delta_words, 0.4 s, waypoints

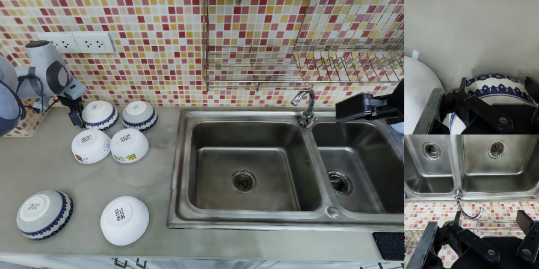R 291 303 269, 2 87 49, -100 0 4, 88. L -524 679 620, -4 100 -2, -33 1 94, 88. Camera 695, -2 79 62, 100 2 0

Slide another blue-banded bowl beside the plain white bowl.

L right 18 up 2 near 5 tipright 1
